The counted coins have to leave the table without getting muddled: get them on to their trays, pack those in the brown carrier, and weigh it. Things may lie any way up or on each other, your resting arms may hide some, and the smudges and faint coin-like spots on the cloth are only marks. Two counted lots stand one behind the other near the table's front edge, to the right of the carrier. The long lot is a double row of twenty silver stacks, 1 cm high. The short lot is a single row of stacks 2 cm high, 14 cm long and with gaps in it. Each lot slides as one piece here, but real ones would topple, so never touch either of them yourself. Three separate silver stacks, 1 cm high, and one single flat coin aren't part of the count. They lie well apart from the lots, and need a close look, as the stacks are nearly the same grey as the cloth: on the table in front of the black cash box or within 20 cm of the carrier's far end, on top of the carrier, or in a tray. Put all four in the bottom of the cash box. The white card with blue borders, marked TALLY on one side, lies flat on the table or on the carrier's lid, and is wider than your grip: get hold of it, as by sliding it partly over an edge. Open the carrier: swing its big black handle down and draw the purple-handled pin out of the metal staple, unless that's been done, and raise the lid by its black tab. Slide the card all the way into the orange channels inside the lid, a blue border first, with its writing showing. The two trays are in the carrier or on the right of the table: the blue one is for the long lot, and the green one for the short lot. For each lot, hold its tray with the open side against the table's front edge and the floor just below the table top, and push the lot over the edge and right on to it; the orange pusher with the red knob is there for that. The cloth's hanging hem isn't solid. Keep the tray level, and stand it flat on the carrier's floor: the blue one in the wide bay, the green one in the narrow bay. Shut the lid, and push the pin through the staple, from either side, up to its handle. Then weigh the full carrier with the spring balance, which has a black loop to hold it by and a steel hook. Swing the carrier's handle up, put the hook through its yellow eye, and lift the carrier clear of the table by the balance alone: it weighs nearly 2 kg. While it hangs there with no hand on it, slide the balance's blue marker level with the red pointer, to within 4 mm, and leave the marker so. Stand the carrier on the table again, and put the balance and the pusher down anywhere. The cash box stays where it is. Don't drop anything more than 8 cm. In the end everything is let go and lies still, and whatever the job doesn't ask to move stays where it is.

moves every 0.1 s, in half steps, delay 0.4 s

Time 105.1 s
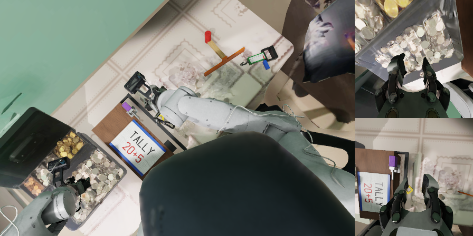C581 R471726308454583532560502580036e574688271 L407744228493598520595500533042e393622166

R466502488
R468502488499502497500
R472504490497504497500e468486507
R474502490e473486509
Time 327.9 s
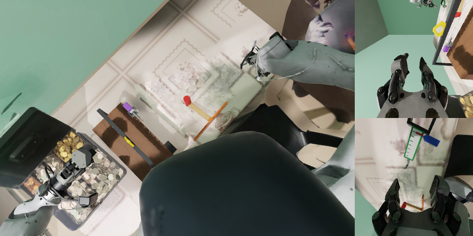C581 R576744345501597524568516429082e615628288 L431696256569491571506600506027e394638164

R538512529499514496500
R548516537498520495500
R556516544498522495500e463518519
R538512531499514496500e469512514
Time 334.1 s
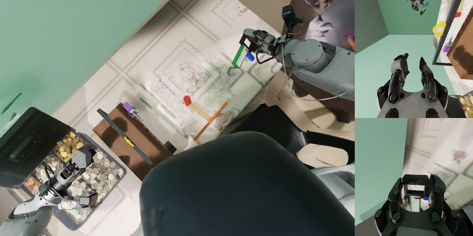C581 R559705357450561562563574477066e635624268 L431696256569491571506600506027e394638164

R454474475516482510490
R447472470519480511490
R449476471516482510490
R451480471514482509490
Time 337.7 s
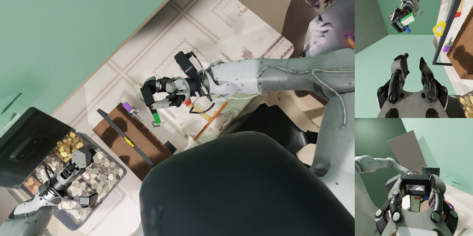C581 R475664290411469466456540580066e593637297 L431696256569491571506600506027e394638164

R456492446515482512490e432498505
R455494443517482513490e425496502
R452498440517480511490
R452498440516482510490
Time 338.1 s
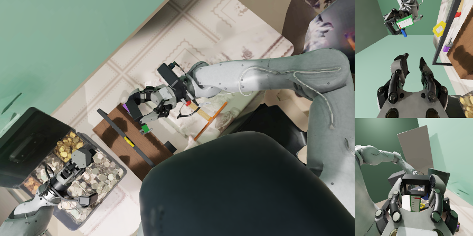C581 R467663280419467451442526577066e582639299 L431696256569491571506600506027e394638164

R452498440516482510490
R451500435517482513490
R468498460510488508490e442492489
R479520475504492506490e453498489
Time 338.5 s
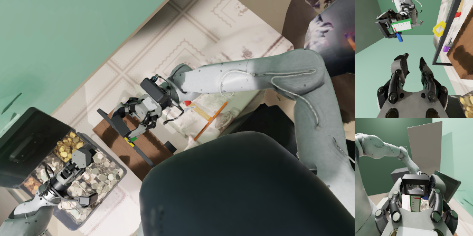C581 R458662269429467438431513572066e569640299 L431696256569491571506600506027e394638164

R485540484506496502490
R484546479506496502490
R491536488
R494530498
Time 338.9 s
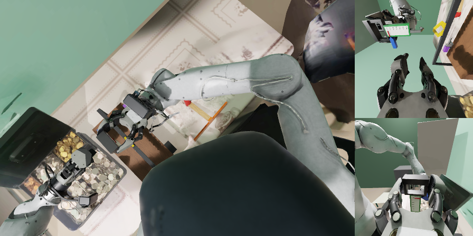C581 R451662259438468428424503565066e558641297 L431696256569491571506600506027e394638164

R497526501
R498520499
R498516499
R498514499
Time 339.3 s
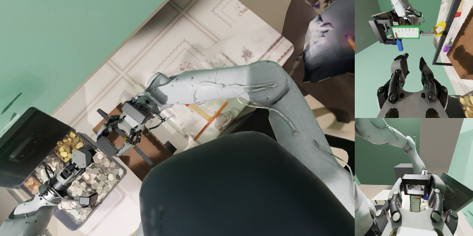C581 R449670257440470426422500563066e552645294 L431696256569491571506600506027e394638164

R498514499
R498516499
R498512499
R498506499
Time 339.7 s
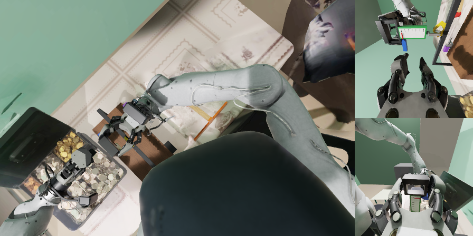C581 R449674257440470426422500563066e551648293 L431696256569491571506600506027e394638164

hold
hold
hold
R509504505504500499490
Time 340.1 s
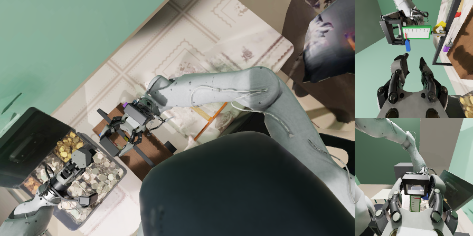C581 R449676257440470426422500563066e551649293 L431696256569491571506600506027e394638164

R517508513508500496490
R521506523505500498490
R523502525
R520500527
R520498527
R513486517
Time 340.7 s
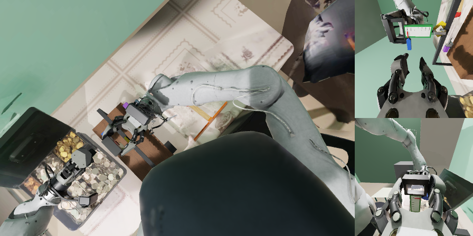C581 R451677258440472425422499563066e552648293 L431696256569491571506600506027e394638164

R505476508
R499474502
R498480499
R498484499
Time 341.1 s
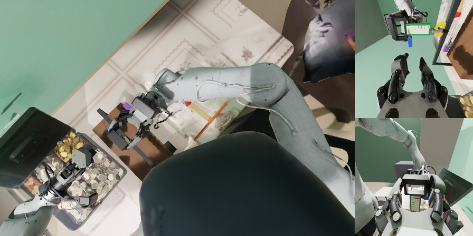C581 R455677262440473425422499563066e555647294 L431696256569491571506600506027e394638164

R498484499
R496482499
R496480499
R496478499
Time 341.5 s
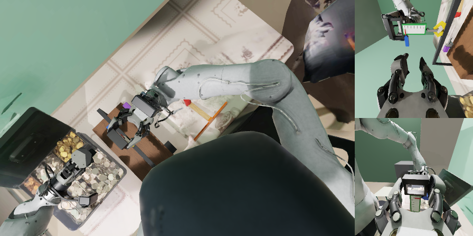C581 R455674262440473425422499563066e556645295 L431696256569491571506600506027e394638164

R496476499
R498480499
R498484499
R497486501
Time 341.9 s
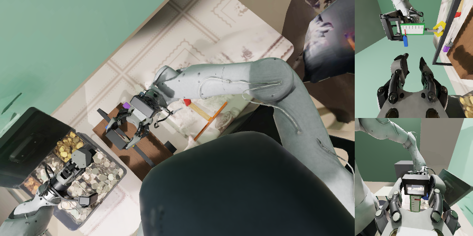C581 R454672262440474425422499563066e556643296 L431696256569491571506600506027e394638164

R497486501
R497488501
R499488502
R500488500
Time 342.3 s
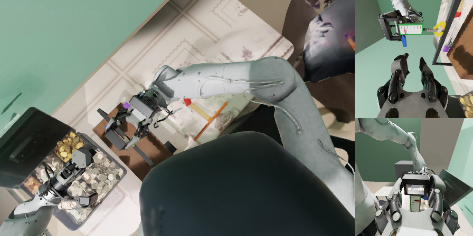C581 R454671261440474425422499563066e556642296 L431696256569491571506600506027e394638164

R498488499
R498488499
R498488499
R500488500
R500488500
R500490500
R500492500
R500492500
R500492500
R500494500
R499496502
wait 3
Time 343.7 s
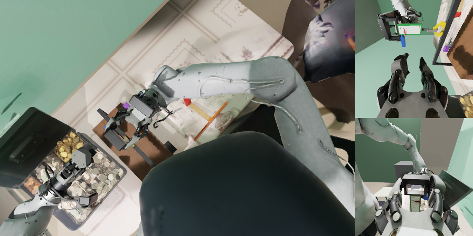C581 R454670261440474425422498563066e557642296 L431696256569491571506600506027e394638164

hold
R498492499
R498488499
R500482500
R499478502
R498476506
R497474508
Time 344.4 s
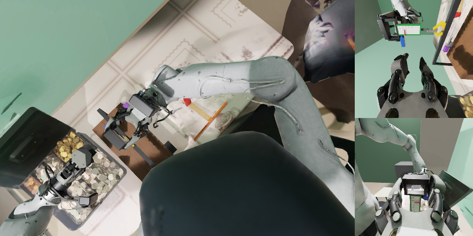C581 R454670262440473425422499563066e557642296 L431696256569491571506600506027e394638164

R497472508e499472504
R497470508e497470503
R496466505
R496462505
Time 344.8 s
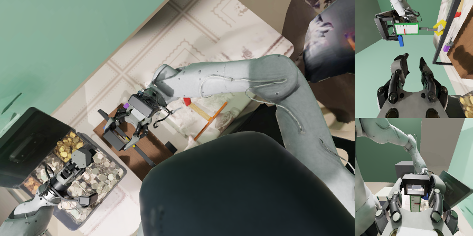C581 R454668261440474424422499562066e557640297 L431696256569491571506600506027e394638164

R495454507
R497448509
R496442511499504504490
R497442509498504506490
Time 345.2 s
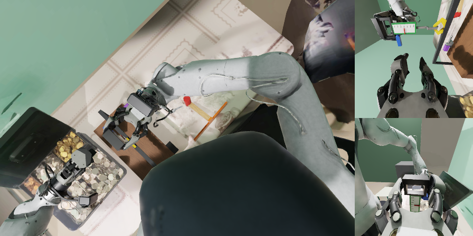C581 R454665261440475424421500562065e557636297 L431696256569491571506600506027e394638164

R497456509498502506490
R495470509e496478499
R495478509e494482498
R495480509
